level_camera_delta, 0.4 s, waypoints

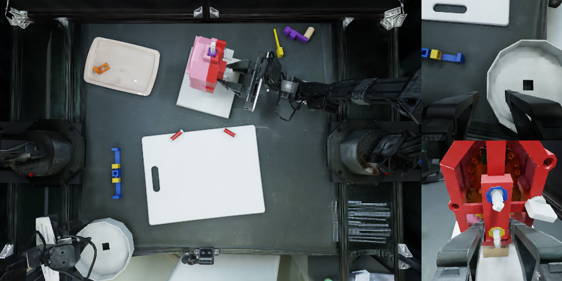R 37 587 195, -96 11 26, 27 1 96, 28. L -341 618 -231, 40 92 6, 17 -1 -99, 36. Camera 701, 1 100 3, 100 -1 0

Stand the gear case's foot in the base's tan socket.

R497508500500500501472 L500500500500500500501
